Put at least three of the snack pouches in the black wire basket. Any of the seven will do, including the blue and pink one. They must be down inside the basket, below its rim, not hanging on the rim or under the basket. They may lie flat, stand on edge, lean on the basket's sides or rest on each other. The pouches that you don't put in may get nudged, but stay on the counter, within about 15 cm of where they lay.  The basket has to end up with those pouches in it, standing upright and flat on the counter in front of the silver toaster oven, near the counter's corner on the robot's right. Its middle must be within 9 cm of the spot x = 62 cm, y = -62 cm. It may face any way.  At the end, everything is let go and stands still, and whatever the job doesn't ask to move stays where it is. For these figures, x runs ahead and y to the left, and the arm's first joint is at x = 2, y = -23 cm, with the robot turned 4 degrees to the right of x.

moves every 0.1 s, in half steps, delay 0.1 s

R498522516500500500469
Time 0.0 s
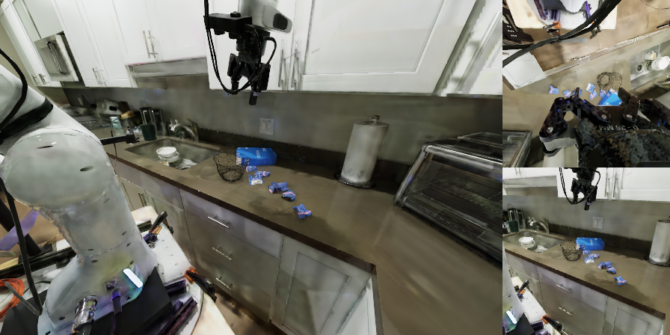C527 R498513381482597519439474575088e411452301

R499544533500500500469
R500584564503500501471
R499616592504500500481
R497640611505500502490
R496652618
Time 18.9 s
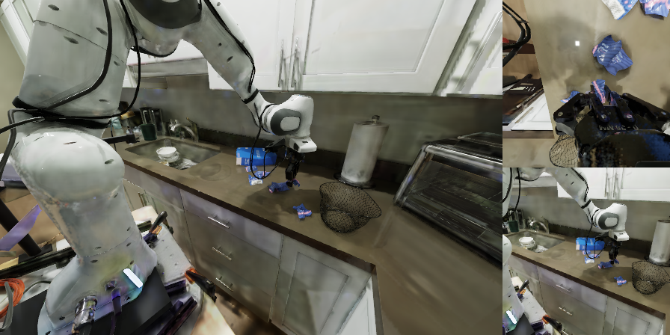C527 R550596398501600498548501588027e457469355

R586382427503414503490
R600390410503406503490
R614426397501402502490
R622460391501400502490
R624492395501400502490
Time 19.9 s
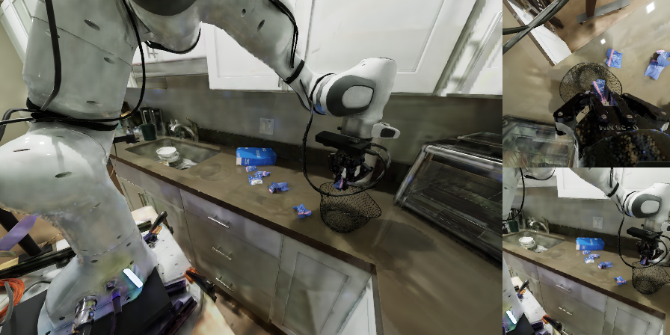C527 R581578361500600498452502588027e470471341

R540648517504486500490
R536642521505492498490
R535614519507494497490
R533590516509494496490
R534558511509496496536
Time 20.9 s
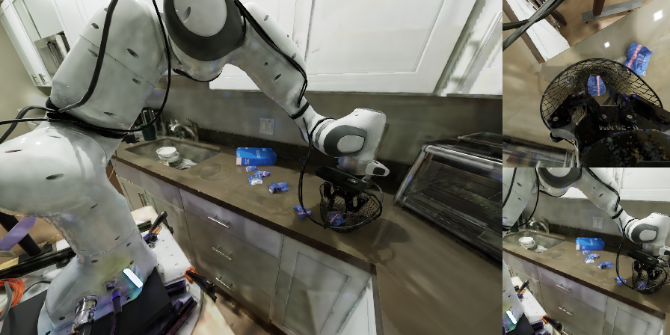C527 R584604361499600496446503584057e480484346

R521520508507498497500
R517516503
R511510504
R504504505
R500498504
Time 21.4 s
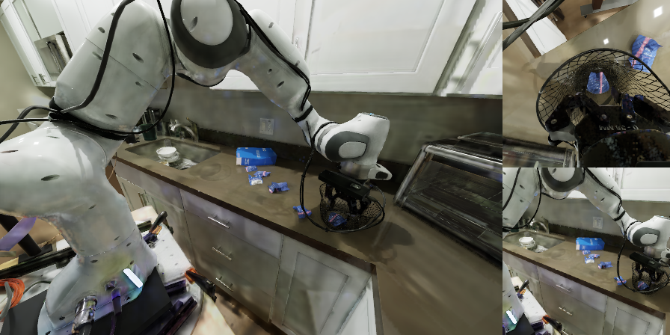C527 R587607362500600500445500584062e482486345

R499494503
R497494499
R495496498
R495498498
R495498498
R495498498
R495498498
R495498498
R495470498
R495442498
R493392499
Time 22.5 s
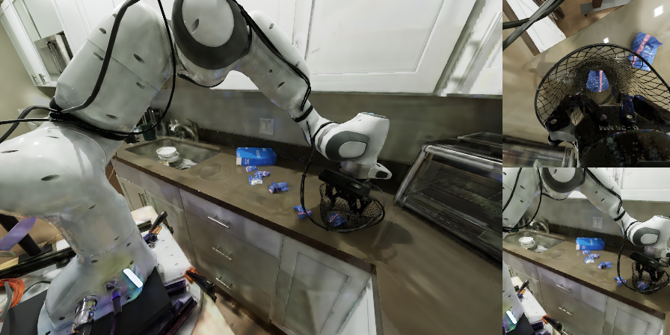C527 R588606363501600500445500583062e482486345

R488352497
R466348513497494503526
R449360527495488504526
R410408558494474505523
R378454580493460503514
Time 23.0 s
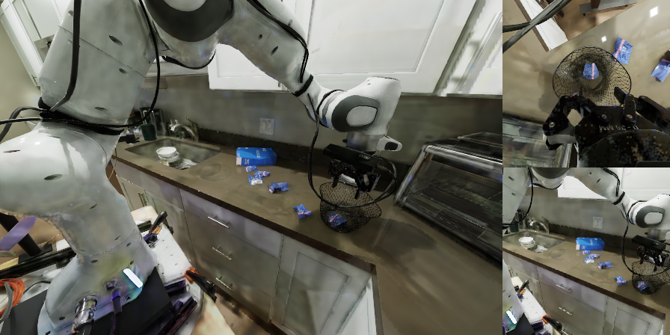C527 R586583367502600503442498582078e475476343

R355490597493448503506
R344506607492442501500
R348514605495440498500
R351518603497438497500
R356526599497438497500
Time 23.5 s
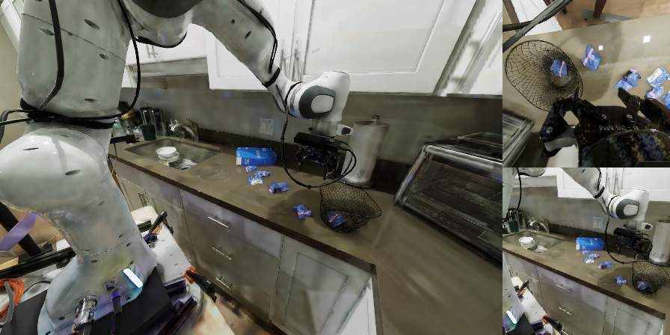C527 R562582389499600502420498560088e463468345

R361532595496438495500
R365538595496436495500
R368542598498436495500
R373542598498436495500
R376542599498438495500
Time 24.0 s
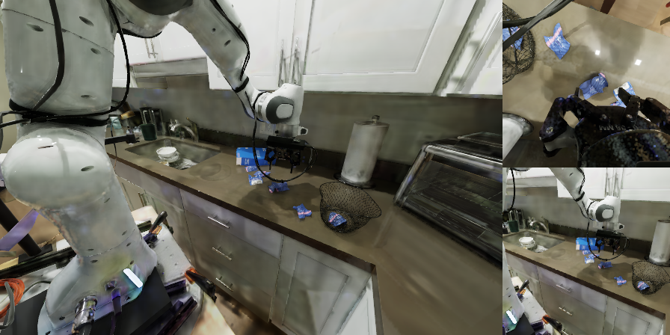C527 R535590411497600501404497526088e455465348

R381540597498440495500
R389540595499440494500
R416534577499450494500
R440532557499462494500
R474522531498476495500
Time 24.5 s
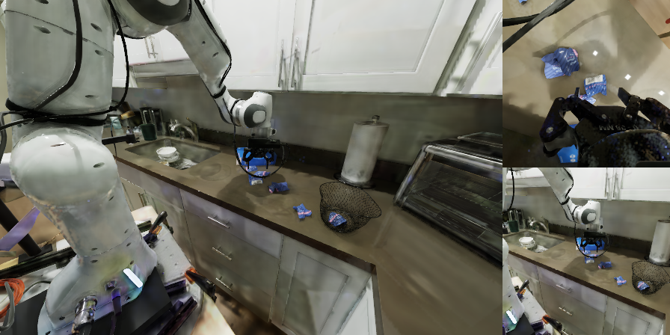C527 R512596429497600501400498492088e450465353

R499514512498486495500
R512508503498490495500
R516506502498494495500
R516506502498494495500
R516506502498496495500
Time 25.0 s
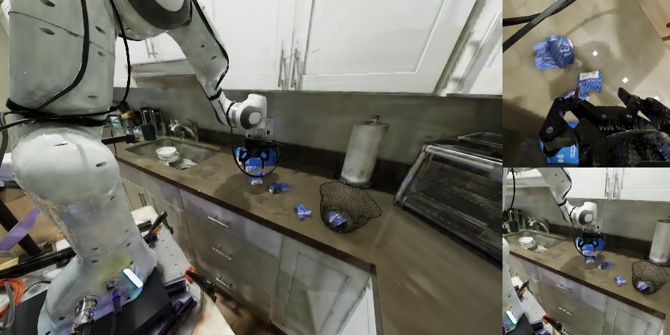C527 R508598432498600501401498486088e450466355

R514506502
R512504501
R508502503
R503500503
hold
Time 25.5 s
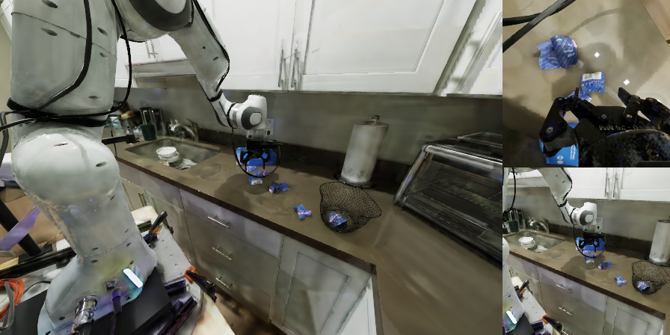C527 R510599432500600500401500483088e450466355

hold
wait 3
R500500511500494500500
R503500521500488500500
R503500521500490500500
R500502515501490502500
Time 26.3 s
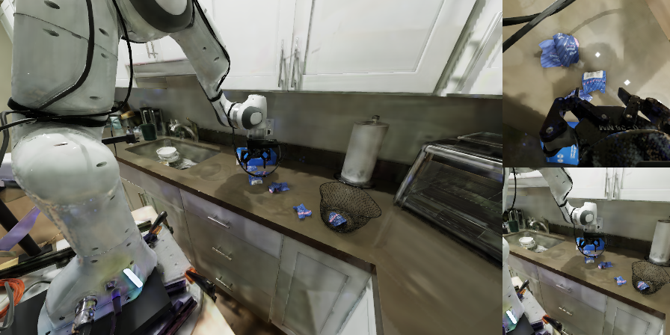C527 R511598433501600500402501482088e451467356

R499502507499492503500
R499502503499494503500
R498500501499494503500
R496500500499494503500
R496500500
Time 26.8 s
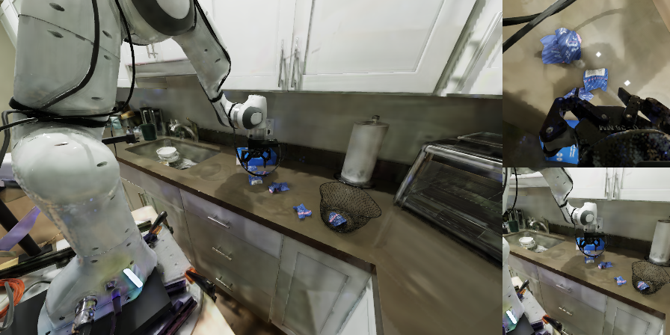C527 R511599435501600500402501480088e451467357

R495500498
R497498497
hold
hold
hold
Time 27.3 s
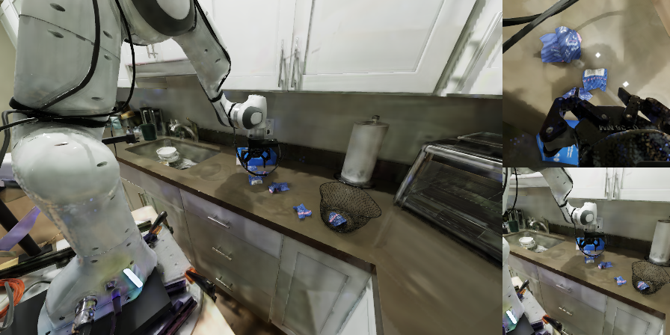C527 R511599435500600500402500478088e451467357

hold
hold
R499528492
R500556485
R500588485
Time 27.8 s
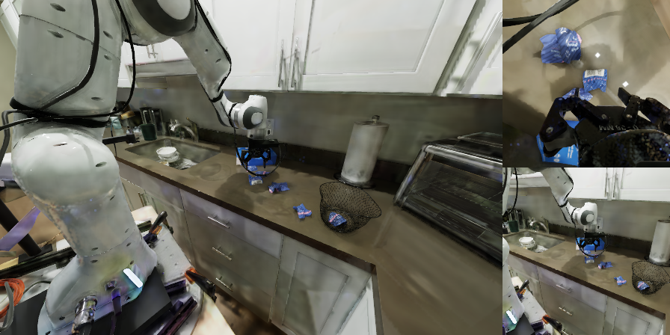C527 R511599434500600499402500478088e452468357

R500610489
R501600497
R501584502
R502550505505502498500
R504522509505502498500
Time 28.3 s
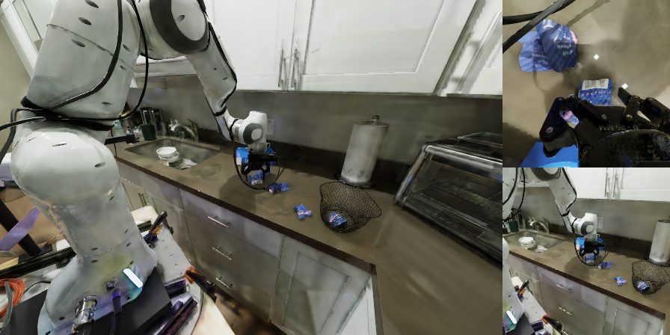C527 R510616431498600497402498478088e456474362

R507496510507502497460
R500500500500500500460
R500500500500500500460
R492506497498500501460
R486510493498498501460
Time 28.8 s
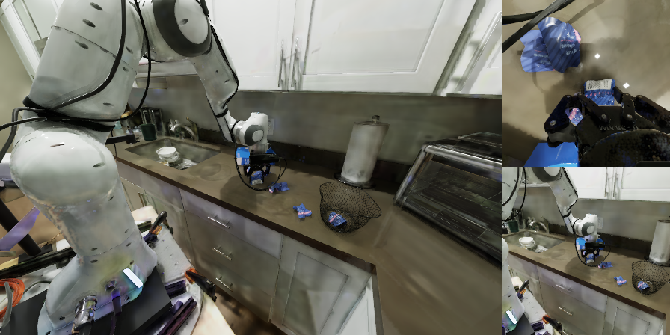C527 R512616432499600499402499479063e457475363

R481514491496498502460
R475498489497498503460
R473480488497498503460
R470448487499500503469
R471418489500500500474
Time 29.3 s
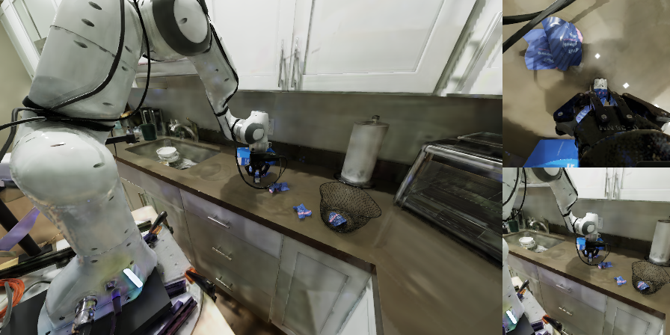C527 R512614433499600498402498478026e457474362

R477406488502500499474
R478410486502500499474
R479436483
R481464482
R484484483
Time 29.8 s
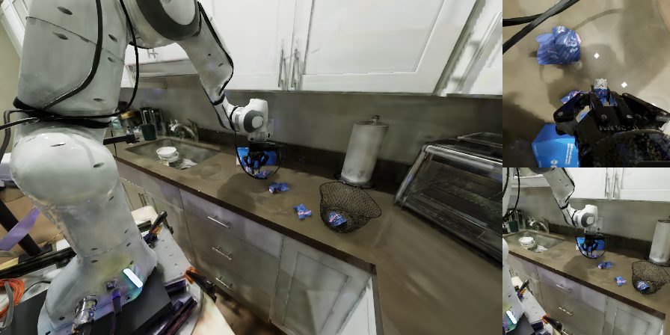C527 R510602433499600499403498477026e453469357

R485494485
R487496486
R490492491
R494490496
R497492499
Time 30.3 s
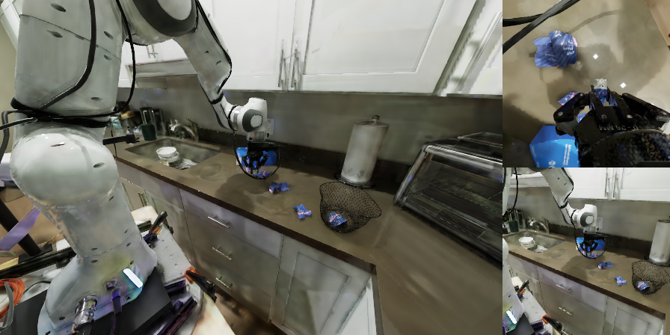C527 R509601431498600498403498477026e452467356

R499496503
hold
R501504506
R502504505
R502504505
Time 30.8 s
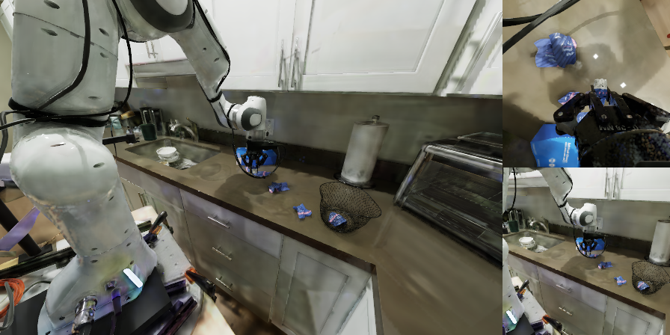C527 R508600431498600499403498477026e451466355

R504504505
R503504503
R503504501
R503504501
R503504501
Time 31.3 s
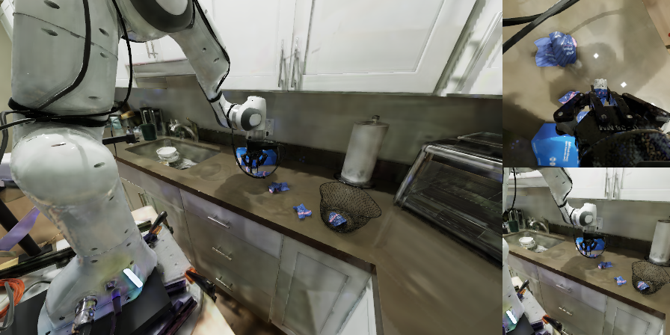C527 R508600431499600499403499478026e451466355

R520496487500506500490
R538488472500512500490
R573470443499522498490
R599454423500528500490
R618438406500534500490
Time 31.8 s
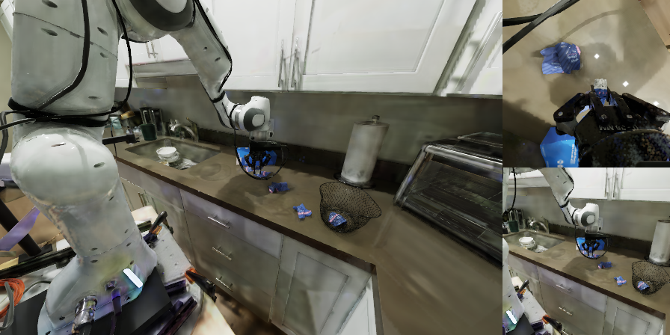C527 R514599427499600499401499483026e452466354

R625428396499536503490
R623424393497536503490
R619424394498536505490
R617426398498536505490
R615430399498536505490
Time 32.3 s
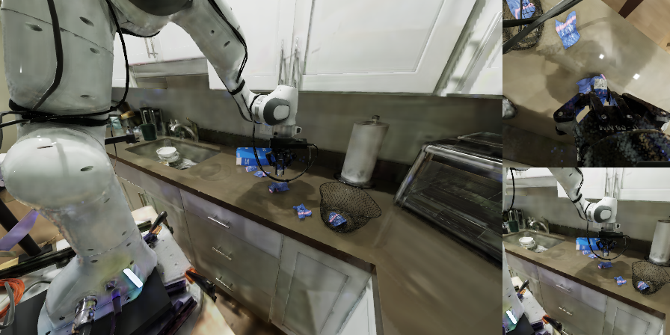C527 R539589408502600500400501507026e456464347

R620438401498536505490
R624444401496536506490
R632460404496538506490
R640476407496538506490
R646492409496538506490
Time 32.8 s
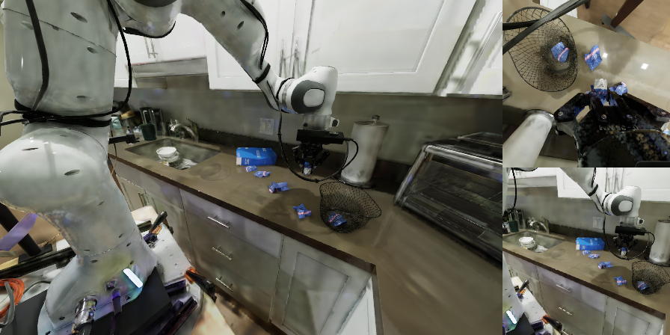C527 R563577388502600500404502529026e461466343

R651502411497538508490
R638528421497534508490
R625550431497530508490
R589588454496520506490
R560616473498512505490
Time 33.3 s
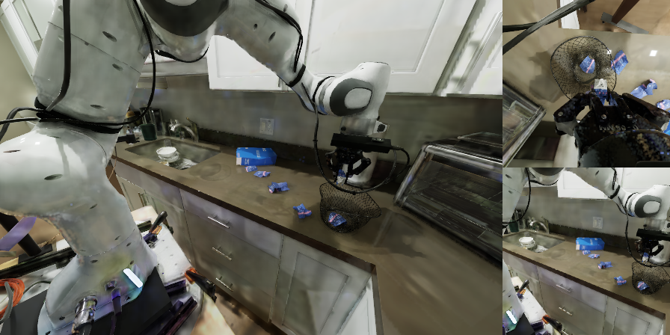C527 R586579371502600500412502548026e475476343

R533626490498506505490
R522622499
R516596502
R514572502
R514540502503502501536
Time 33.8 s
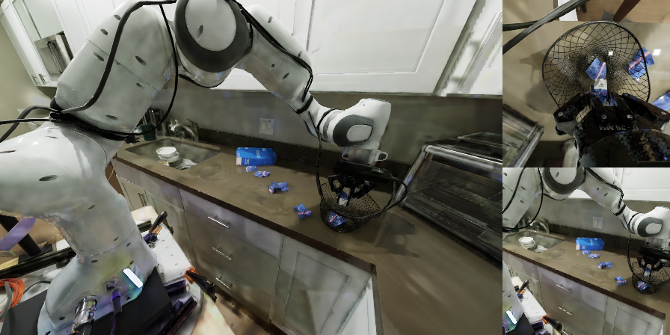C527 R590600368500600497414501551026e483487345

R513518501503502503536
R512506501503502503536
R511500500503502503527
R507502501503502503519
R506504499503502503510
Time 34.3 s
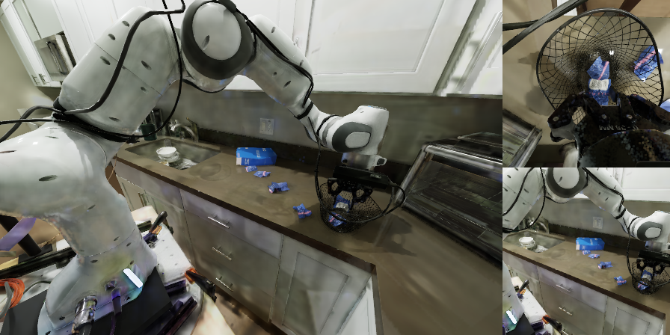C527 R591603369500600498414502551056e485490346

R504506498
R501506497
hold
hold
R496498502
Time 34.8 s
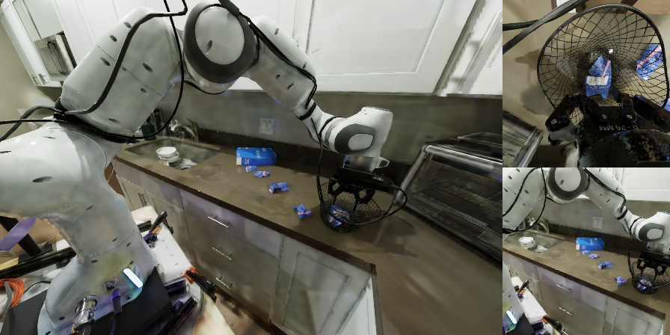C527 R592604368500600499414500552062e486491345

R496496502
R497496499
R498498496
R498498496
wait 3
R498474496
R499448498
R496404500
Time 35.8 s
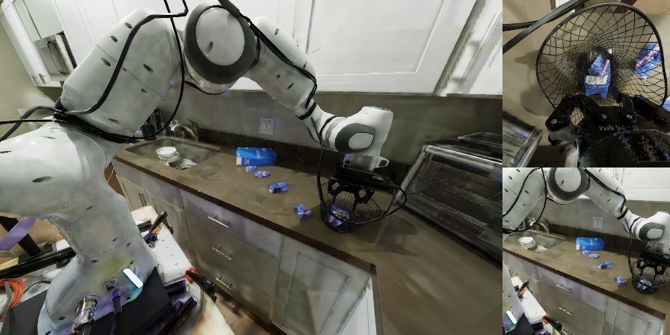C527 R592603369499600500414499552062e486490344

R492366501
R470366520499506498526
R449382538499512498526
R412428568499528498523
R381468588499540498514
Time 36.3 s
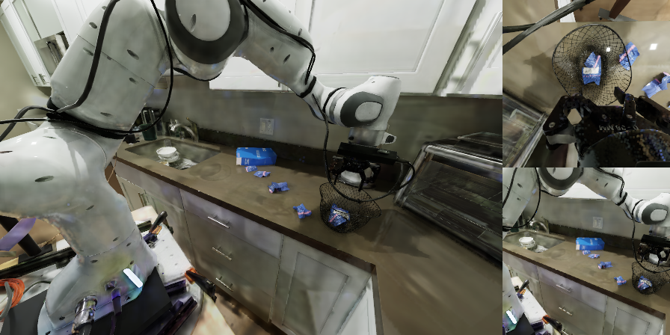C527 R591583373500600501417499556078e480483344

R360500599501548497506
R356512604502552495500
R358534594501552493500
R362550583499552494500
R373574574498552496500
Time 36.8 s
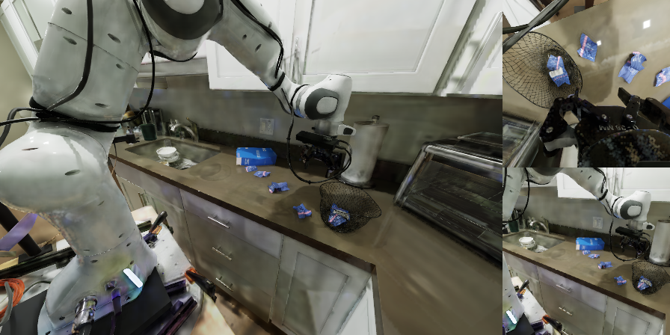C527 R569584395499600502437498578088e468474350

R385590571497550497500
R404580580497548497500
R420564595497546497500
R448540589498536496500
R469524577500528496500
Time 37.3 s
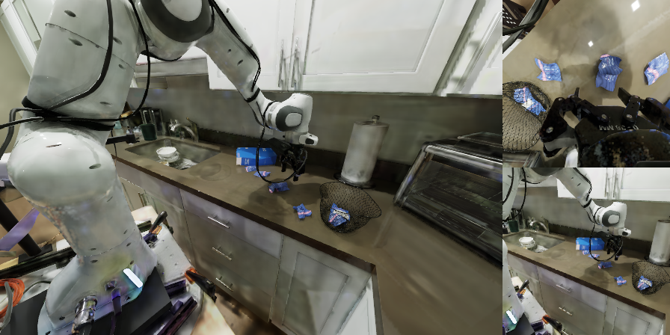C527 R548597412497600498463501593088e462473357

R493512547500518496500
R509508525502512495500
R515506509503506497500
R514506502
R511506504
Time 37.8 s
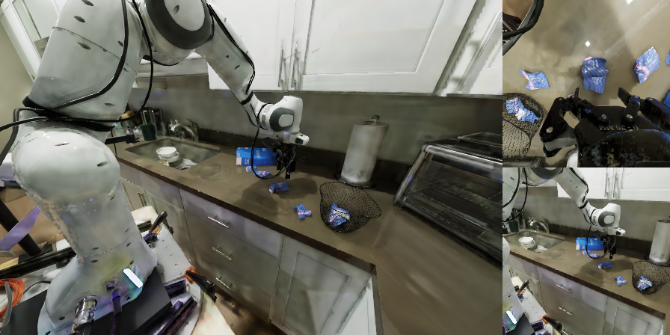C527 R544599419498600497472502596088e460475360

R508506508
R506506508
R505504506
R502504505
R501500502
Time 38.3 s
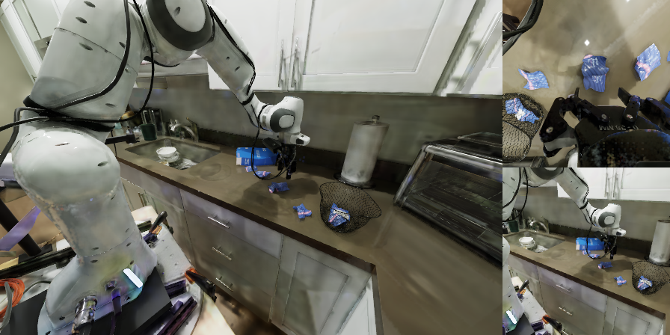C527 R545600420499600498474501596088e460476361

hold
hold
hold
hold
hold
hold
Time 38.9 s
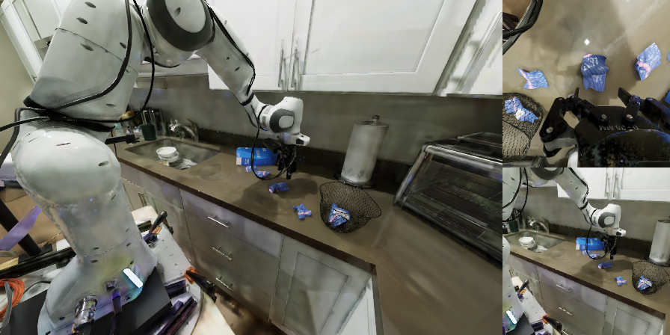C527 R545600420499600499473501596088e460476361

hold
R500524500
R502550499
R504580498
R503600497
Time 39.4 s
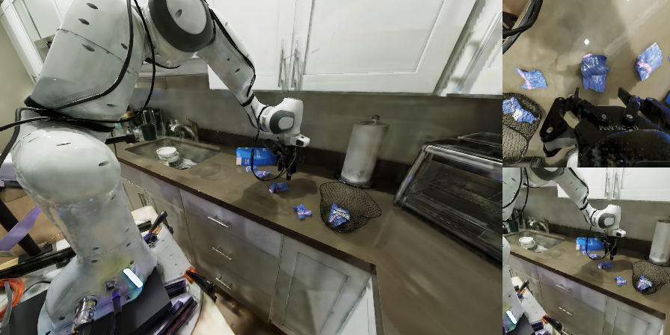C527 R546602420499600499473501596088e461477362

R502594499
R501576502
R502546504
R503520507
R503500507503500501460
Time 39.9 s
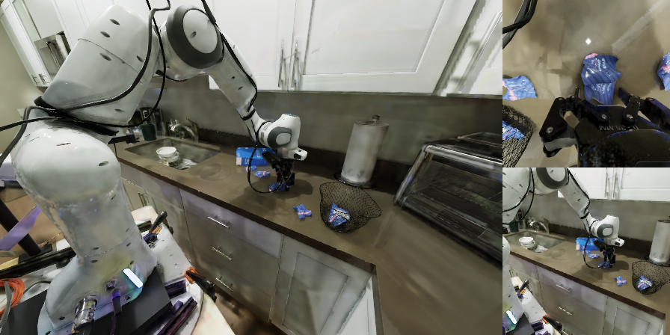C527 R545616419500600497473503596088e464483366

R503488507503500501460
R501486506503502501460
R499486503502502504460
R496488502502502504460
R495490498502502504460
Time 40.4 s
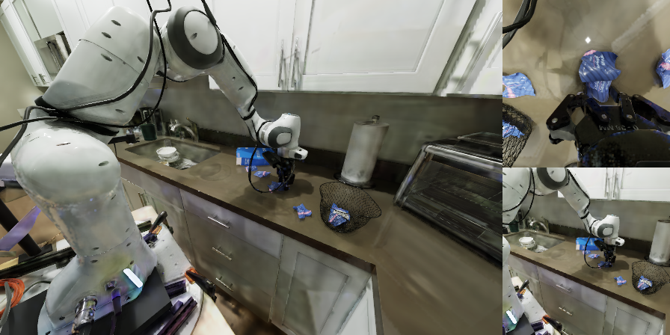C527 R547615420501600498472502596053e464484367

R494492496500502504460
R490494493500502504460
R490462493500502504469
R490430493500502504471
R490402493500502504471
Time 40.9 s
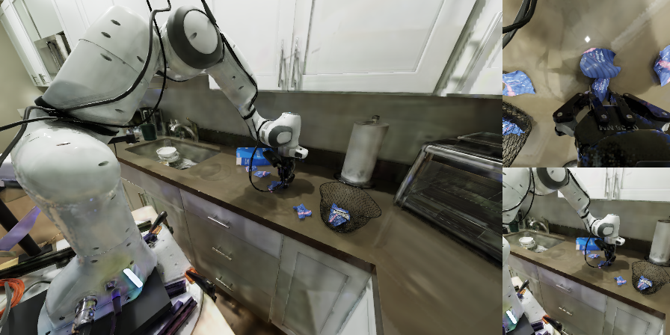C527 R547614421501600499473501596029e464483366

R490384491498500505471
R489410490
R489442485
R489476485494500501490
R490496483494500501490
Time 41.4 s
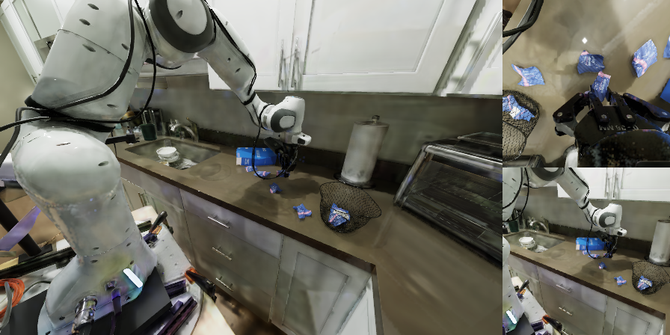C527 R547599422500600502473498596029e461477362

R490502483492500501490
R493500484494500501490
R492498488494502501490
R494496492
R496494495
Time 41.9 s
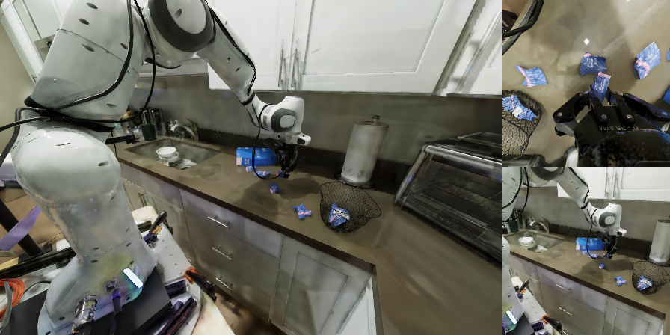C527 R547599420499600499472501596029e461476361

R495494498
R496494500
R496496502
hold
hold
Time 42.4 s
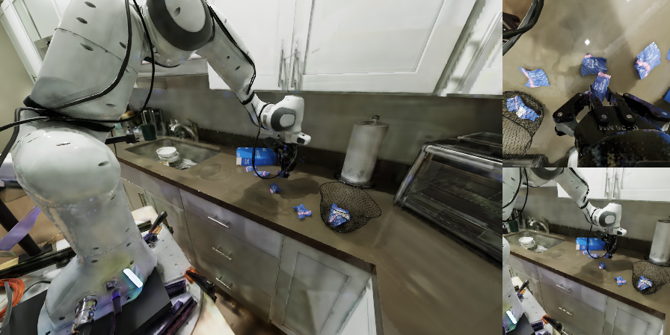C527 R546598420499600498473502596029e460476361

hold
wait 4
R511496475
R519494450502500499490
R543474409503500497490
R562452378506498495490
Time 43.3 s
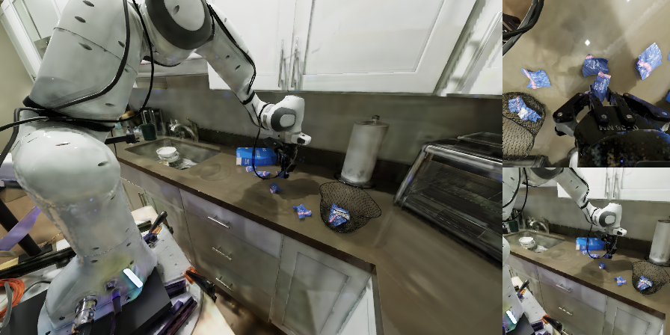C527 R547598417499600498474502597029e460475360

R580416375508496494490
R587388385510494493490
R594386392506494495490
R599394397504494498490
R611428391500494500490
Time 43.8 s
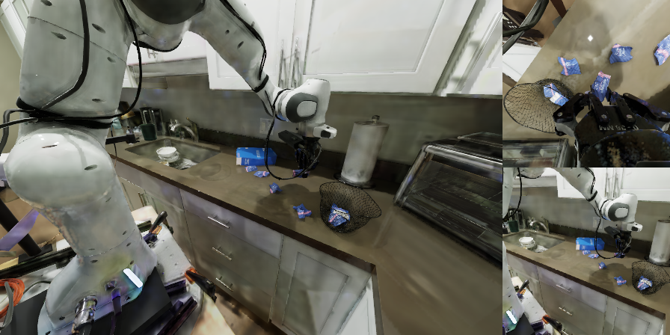C527 R561583395502600501476499597029e461469349

R625458383497494503490
R631492381495492504490
R637516384494492505490
R620562411495492504490
R601598437497492503490
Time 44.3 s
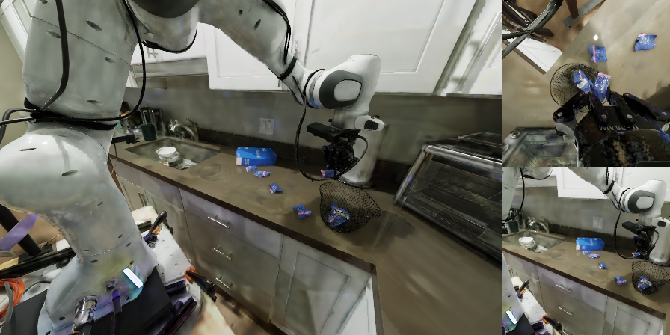C527 R580574371500600499476501597029e468471343

R570624475501492502490
R548634500503494501490
R540614515505494498490
R535590519507494497490
R533554516507494497534
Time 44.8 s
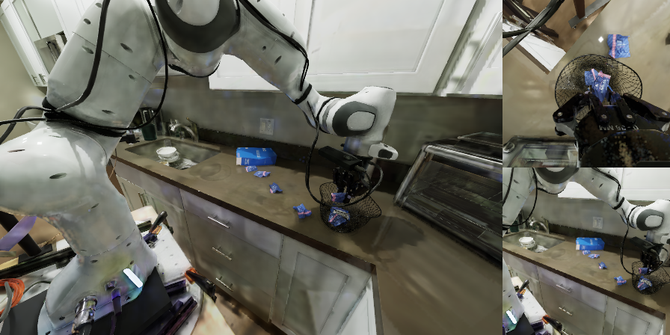C527 R586593364497600495475504597029e478481345

R532530514508494494534
R534514511508496494534
R532510512508496494525
R529510511509496496516
R526512510507496497508
